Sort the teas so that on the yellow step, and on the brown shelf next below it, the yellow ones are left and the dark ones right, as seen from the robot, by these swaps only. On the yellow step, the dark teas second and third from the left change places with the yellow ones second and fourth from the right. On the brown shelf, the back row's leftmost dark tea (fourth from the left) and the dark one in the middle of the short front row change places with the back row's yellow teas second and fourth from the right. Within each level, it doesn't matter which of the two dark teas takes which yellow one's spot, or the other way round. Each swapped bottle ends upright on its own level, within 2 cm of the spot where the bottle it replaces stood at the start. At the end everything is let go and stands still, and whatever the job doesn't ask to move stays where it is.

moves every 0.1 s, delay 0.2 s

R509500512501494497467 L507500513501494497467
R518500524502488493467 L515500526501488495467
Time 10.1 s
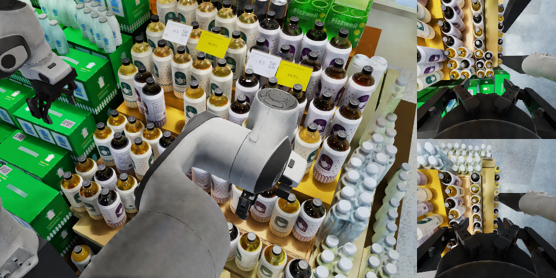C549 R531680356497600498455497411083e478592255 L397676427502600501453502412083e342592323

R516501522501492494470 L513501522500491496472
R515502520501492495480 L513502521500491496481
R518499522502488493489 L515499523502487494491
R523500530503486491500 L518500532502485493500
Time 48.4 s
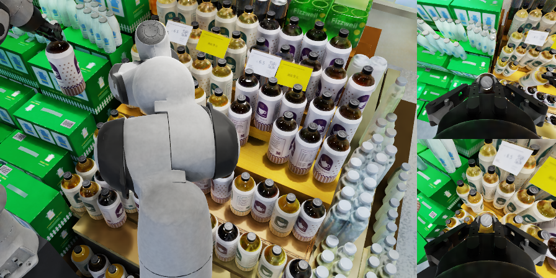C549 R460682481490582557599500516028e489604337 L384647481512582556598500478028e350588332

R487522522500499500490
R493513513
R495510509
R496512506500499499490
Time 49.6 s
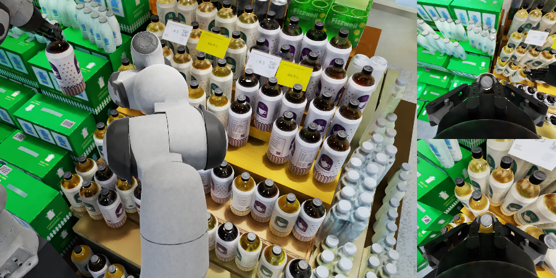C549 R453697491489582556598500519028e486617349 L384647481512582556598500478028e350588332

R499510501
R499507501
R500504501
R500503500
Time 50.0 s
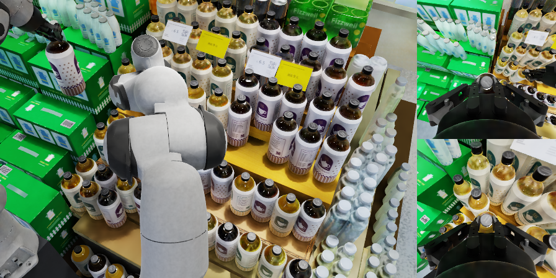C549 R453699492489582556598500519028e486617350 L384647481512582556598500478028e350588332

R500503500
R500503500
R500502500
R500502500
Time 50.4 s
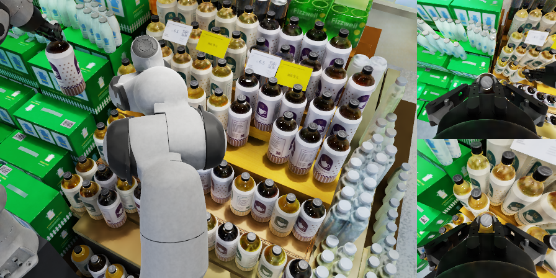C549 R453699492489582556598500519028e486618350 L384647481512582556598500478028e350588332

R500502500
R500502500
R500502500500500500524
R500502500500500500524
R499494496500500500524
R498487491499499500516
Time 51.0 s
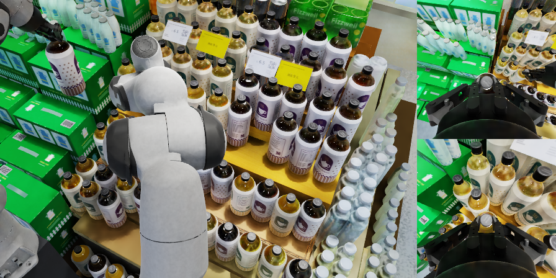C549 R453699492489582557598500519040e486616349 L384647481512582556598500478028e350588332

R493480479499498500507
R489482470498498500500
R484492465497497500500
R482499466497496500500
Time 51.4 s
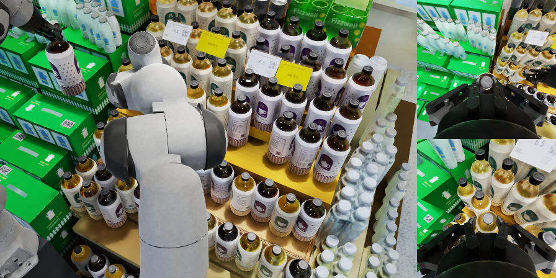C549 R449692484488582555598500521052e486611344 L384647481512582556598500478028e350588332

R480509470496496499500
R480514472495496499500
R479517474495496499500
R480520477494496499500
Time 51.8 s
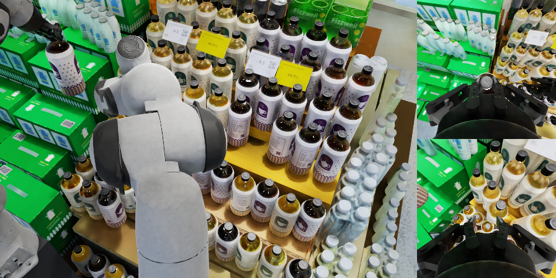C549 R442695474487585551597500526052e485607340 L384647481512582556598500478028e350588332

R482524479494497498500
R482526481494497498500
R482528485495497498500
R484529486494497498500
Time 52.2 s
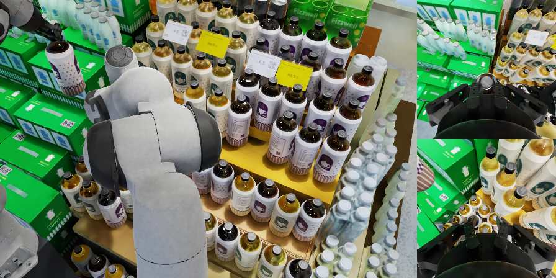C549 R433706465486589542595500531052e482608340 L384647481512582556598500478028e350588332

R485529488494497498500
R484530489495497499500
R485528490496497499500
R488525492497498499500
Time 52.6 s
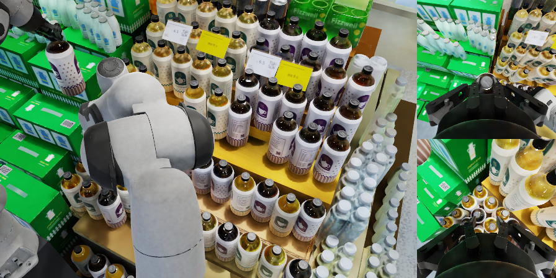C549 R427718460487593535594500535052e480611343 L384647481512582556598500478028e350588332

R490518494498499499500
R495509497
R496508497499499500500
R496509497
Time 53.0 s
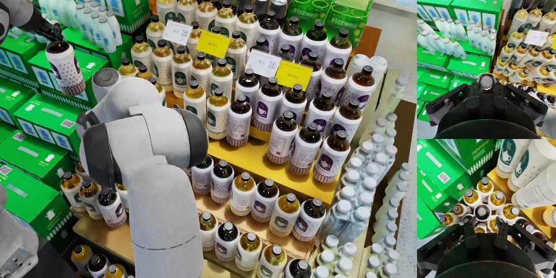C549 R424725458487594533593500537052e478615346 L384647481512582556598500478028e350588332

R496509496499499500500
R495507497
R497505498499499499500
R497507497
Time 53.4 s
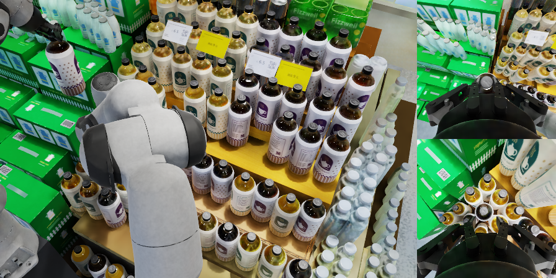C549 R422728457487594532593500538052e477616347 L384647481512582556598500478028e350588332

R497508497
R497506497
R497506497
R498504498
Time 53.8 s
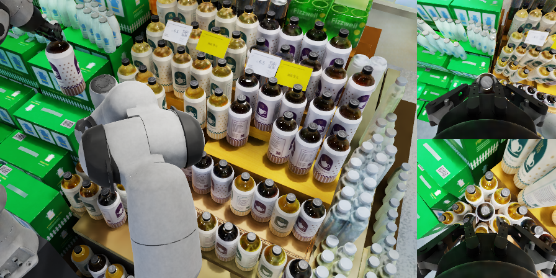C549 R421730456487594531592500538052e476617347 L384647481512582556598500478028e350588332

R499502499
hold
hold
hold
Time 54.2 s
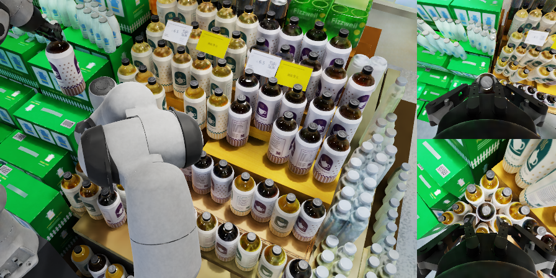C549 R421731456487594532592500538052e475619349 L384647481512582556598500478028e350588332

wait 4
R498512506
R495525513
R492535520
R494523515
R497511509
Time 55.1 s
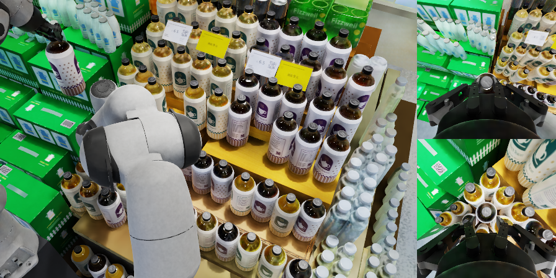C549 R419740460487594531592500538052e474623351 L384647481512582556598500478028e350588332

R499506504500499500500
R500507503500499500460
R499505502500500500460
R500499502500500500460
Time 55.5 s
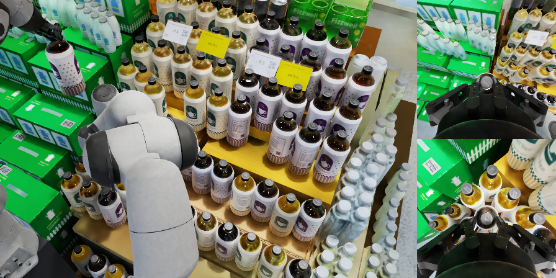C549 R418745462487594531592500539049e473629354 L384647481512582556598500478028e350588332

R500498501500500500461
R500497500500500500470
R499495499500500500471
R498482497500499500472
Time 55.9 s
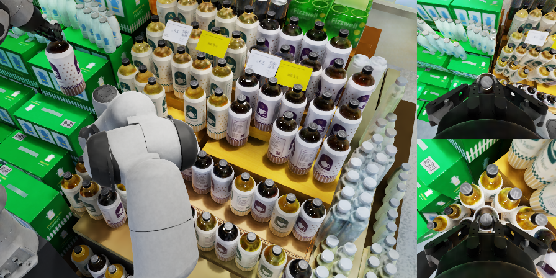C549 R418744462487594531592500539029e473628354 L384647481512582556598500478028e350588332

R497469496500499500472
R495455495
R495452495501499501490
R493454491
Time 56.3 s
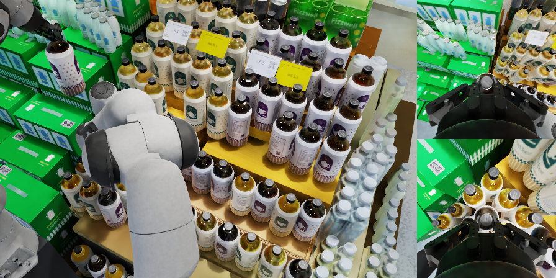C549 R417735461487594531592500540029e474624352 L384647481512582556598500478028e350588332

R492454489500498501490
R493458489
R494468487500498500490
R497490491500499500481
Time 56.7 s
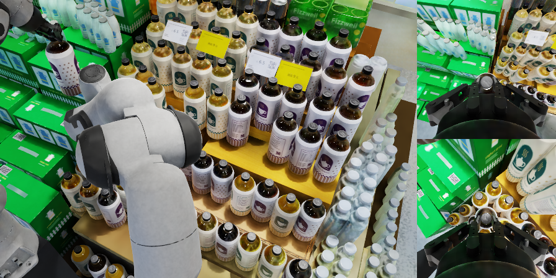C549 R413715456486594531591500542015e476614345 L384647481512582556598500478028e350588332

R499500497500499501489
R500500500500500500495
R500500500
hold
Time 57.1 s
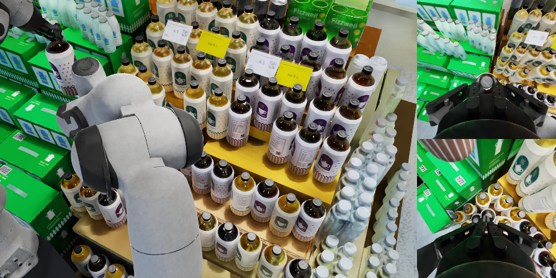C549 R413714455486594531590500543001e476611342 L384647481512582556598500478028e350588332

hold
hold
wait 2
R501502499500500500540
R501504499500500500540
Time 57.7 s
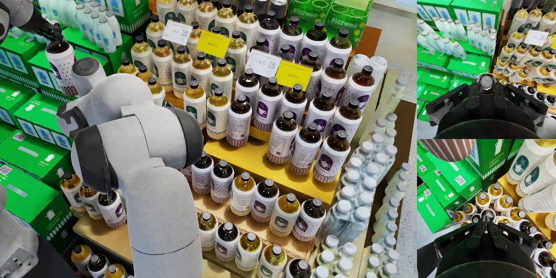C549 R413714455486594531590500543001e476611342 L384647481512582556598500478028e350588332

R504515497500500500540
R506523496500501500539
R504519497501501500530
R503513498501500501521
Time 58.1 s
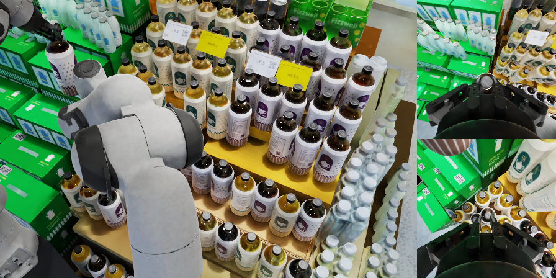C549 R415719453486594530591500542031e476612343 L384647481512582556598500478028e350588332

R502511498500500500512
R503511497
R502511499
R502509499
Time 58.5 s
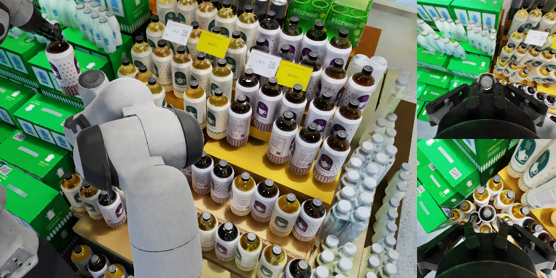C549 R416725452486594530591500542052e476613344 L384647481512582556598500478028e350588332

R503511498
R502510499
R501508499
R501507499
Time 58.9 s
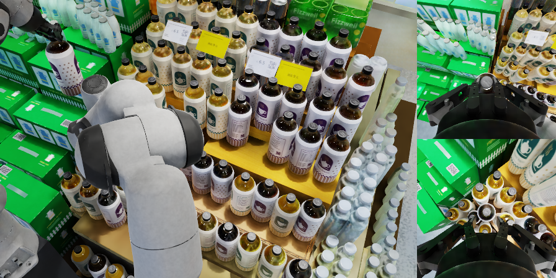C549 R417728451486594530591500542052e476614345 L384647481512582556598500478028e350588332

R501508499501501501500
R501508499
R501505500
R500502500
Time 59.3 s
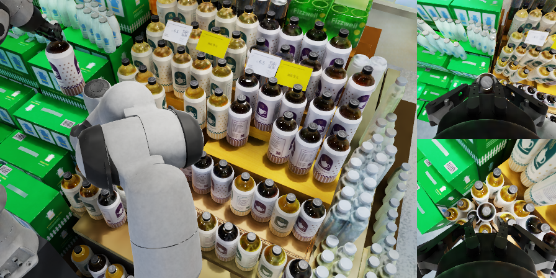C549 R418731451486594531591500541052e476615346 L384647481512582556598500478028e350588332

hold
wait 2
R498507504
R497513509
R494524515
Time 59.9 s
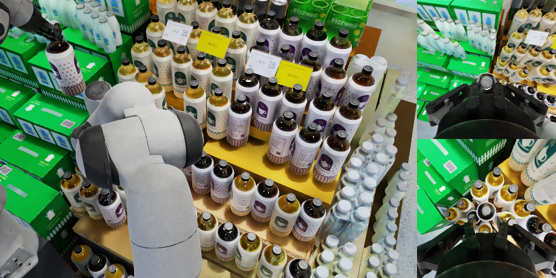C549 R418731451486594531591500541052e476617347 L384647481512582556598500478028e350588332

R493530518
R494524515
R496515509
R498508505
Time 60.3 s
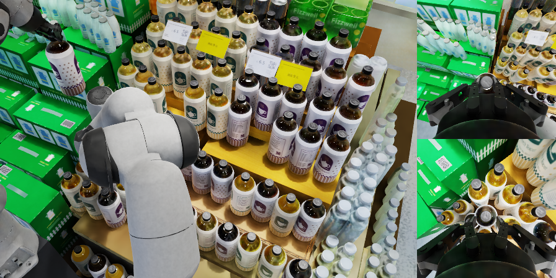C549 R415743457486594531591500541052e473624352 L384647481512582556598500478028e350588332

R499505502500500500460
R499504502500500500460
R500499501500500500460
R500499500500500500461
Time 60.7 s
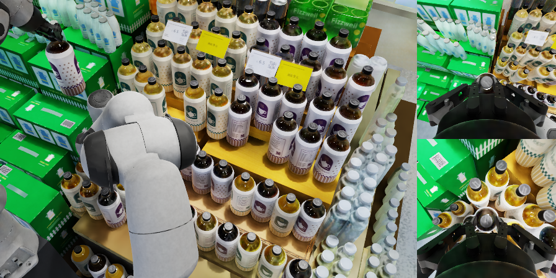C549 R415744458486594531591500541034e473627353 L384647481512582556598500478028e350588332

R501497500500500500470
R502495500500500500472
R505483505500501500472
R509471511500502500472
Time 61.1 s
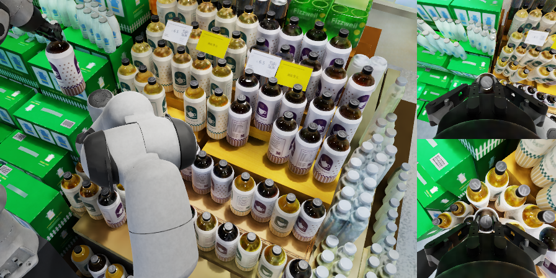C549 R415744458486594531591500541028e473627353 L384647481512582556598500478028e350588332

R505456511
R500452506
R491453493499498500490
R489453488
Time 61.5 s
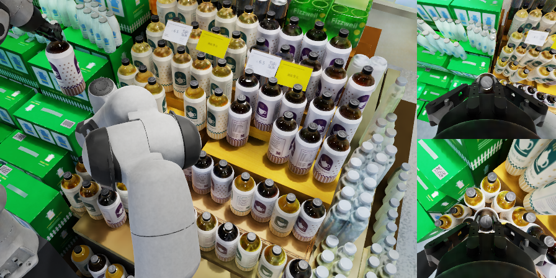C549 R417731461487594532592499539028e475622350 L384647481512582556598500478028e350588332

R490458486500498501490
R493465486
R497482492
R499492498
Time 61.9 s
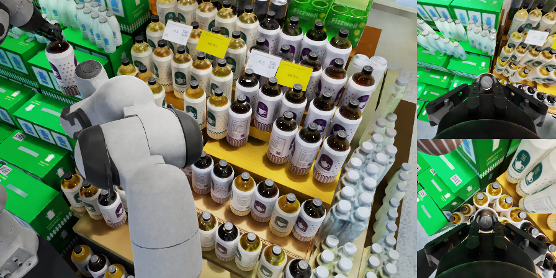C549 R413716455486594530591500542028e476613344 L384647481512582556598500478028e350588332

R499496503
R499495504
R498493503
R499495502
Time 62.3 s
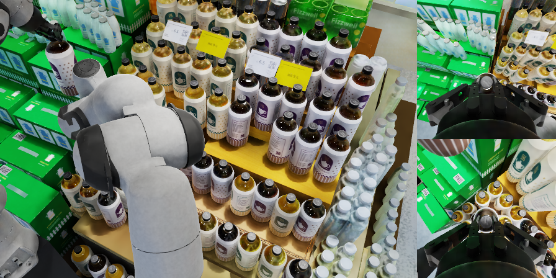C549 R413715455486594530591500541028e477612343 L384647481512582556598500478028e350588332

hold
hold
hold
hold
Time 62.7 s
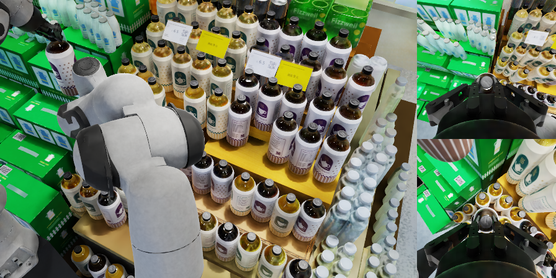C549 R413714455486594531591500542028e477612343 L384647481512582556598500478028e350588332

hold
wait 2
R499491488500498500490 L514499496500502500490
R498481477 L529499491500506500490
R498474468500498500490 L539498487500508499490
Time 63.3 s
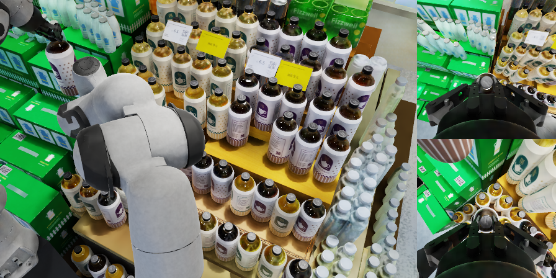C549 R413712453485594531590500543028e478609340 L388647480513582556597501476028e350588332

R499483479 L523498491500505499490
R507491481 L518500493500505500490
R514492479 L524503491500507501490
R518485470 L536504488500508500490
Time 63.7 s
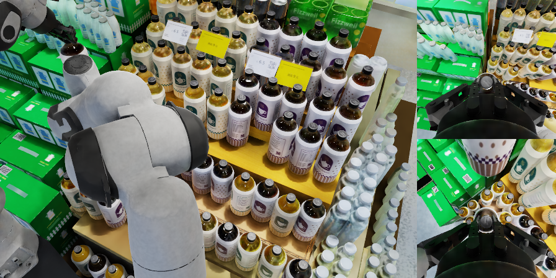C549 R413706445485594530590500544028e479602332 L397646478518582555595500469028e349588332

R520485469 L537504488500507500490
R522491473500501500490 L532505491500507500490
R526496476500502500490 L532506490499508500490
R528495478500503500490 L534506490500508499490
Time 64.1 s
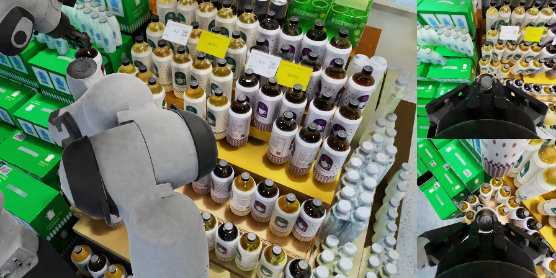C549 R421701433485594530590500544028e483595322 L412648473523582552591501458028e349588334

R527493478500504501490 L533506491500507500490
R528495480500504501490 L533506491500507500490
R531497481501504500490 L534508490499507500490
R531498482501504500490 L534507491500507499490
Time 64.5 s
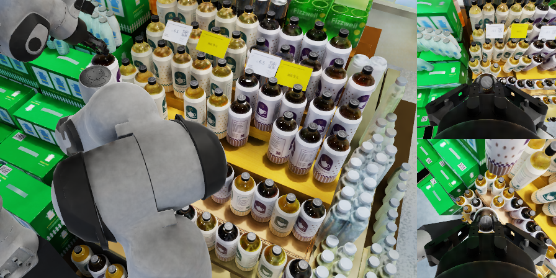C549 R435699423487594531592500538028e485589310 L428652468530582549585501447028e350587338

R531497483501504500490 L533507491500507500490
R531497484500504500490 L532507491500507500490
R531498485500505500490 L533507491500506500490
R532499485500505500490 L533507491500506499490
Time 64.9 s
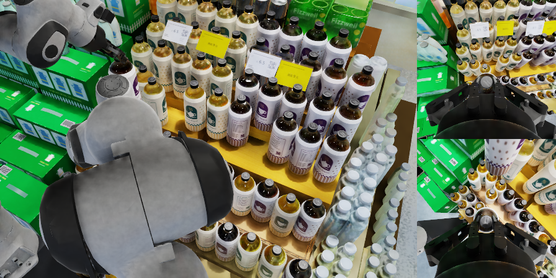C549 R447699417489594532594500533028e486587301 L440654464534582546580500440028e352586342

R532499485501505500490 L533509491500506500490
R532498485501506500490 L533508491500507500490
R532498485500507500490 L533508491500506500490
R532499486500506500490 L533507491500506500490
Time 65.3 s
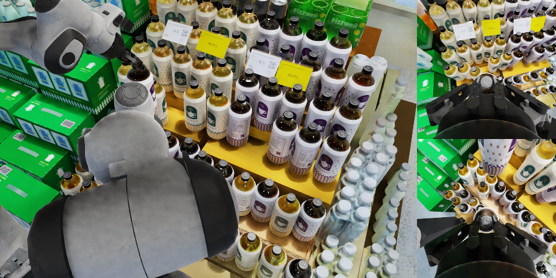C549 R460699411492594533597500525028e487586292 L454658460538582542574501432028e356585347

R533499487500506500490 L534508491500506500490
R533499486501507501490 L534508492500505500490
R532499486500507500490 L533508492500505500490
R532499486500507500490 L533508492500505500490
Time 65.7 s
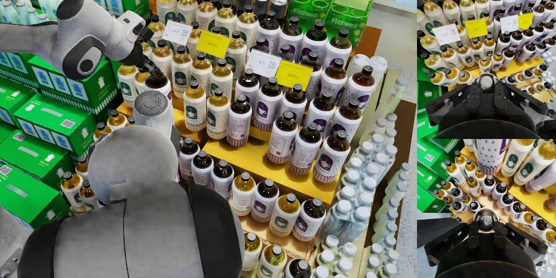C549 R474699405495594533599500515028e487585284 L468661456542582539568500426028e362585353

R533499487500507500490 L533508492500505500490
R533499487501508500490 L533508492500505500490
R533499486501508500490 L533509492500504500490
R532499487500508500490 L533508492500504500490
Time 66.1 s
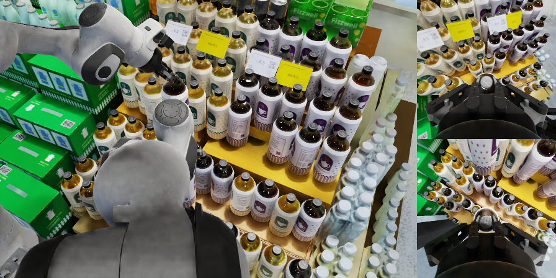C549 R488699399498594534600500505028e488585278 L482665452545582535562500421028e368586360

R533499487500508500490 L534509492500504500490
R533499487500508500490 L534509493500504500490
R533499487500509499490 L534509494500504500490
R533499487500509499490 L533509494500504500490
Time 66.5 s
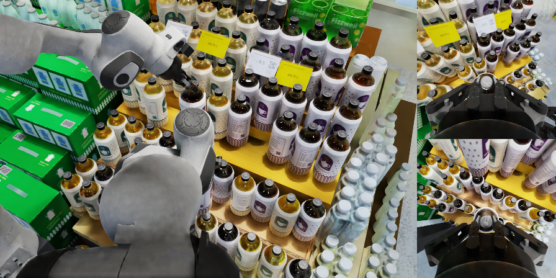C549 R501700394502594534600501493028e487586273 L496669449547582532556500417028e375588366

R533499487500509499490 L533510495500504500490
R533499486500509500490 L533511495500503501490
R533499486500510500490 L534511495500503501490
R533499487500510500490 L534511496501503500490
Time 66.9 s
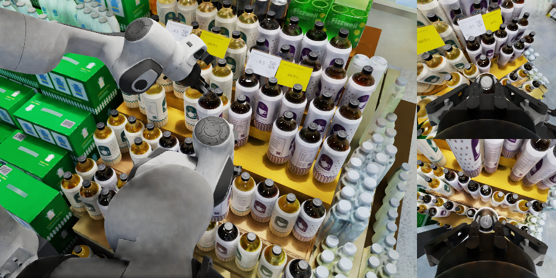C549 R517700387507594533597500477028e486587270 L511674446549582529551499414028e384593374

R534499488500510499490 L533512498501502500490
R533499487500509499490 L532514500500502500490
R533499487500509499490 L532516501
R533499487501510500490 L532516503500502501490
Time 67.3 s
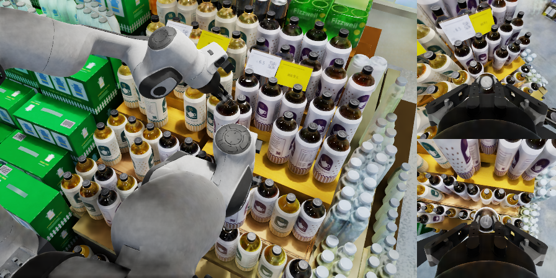C549 R529701382512594532594500465028e484587269 L523679445550582527548500412028e392598380

R534499487500510500490 L531517503
R534499488500509500490 L528520505501501501490
R532500489500509500490 L524522506
R528499492500508499490 L518521506
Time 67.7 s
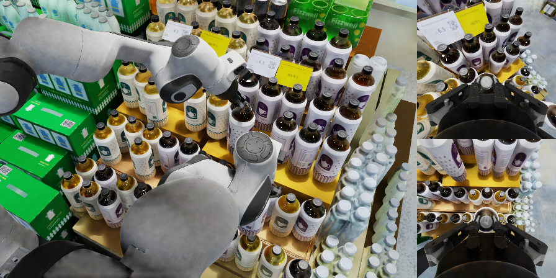C549 R544701375516594530587501451028e484587270 L537687446551582526546500411028e403607386

R522499494500506499490 L515516505500501500490
R513499497500503500490 L509507502
R510499498500503500490 L505507501
R511499498 L504510501
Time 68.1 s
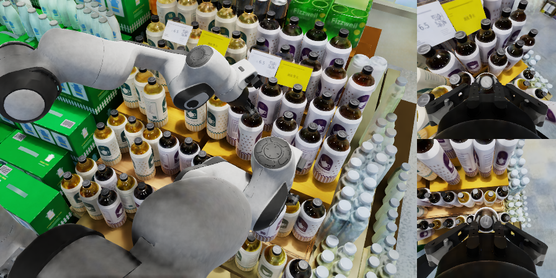C549 R551701373519594529583500445028e484586272 L542693447551582525545500411028e408613388

R512499498500503499490 L505511501
R511499499 L505509502
R509499499500502500490 L503506502
R508499499500502500490 L501506501
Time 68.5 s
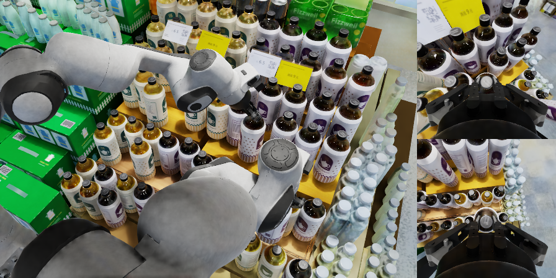C549 R555701371520594528581500442028e485586273 L544697448551582525545499411028e410616389

R509499499500503500490 L501508501
R509499499 L502508500
R506499500 L501505501
R504499501 L500504500
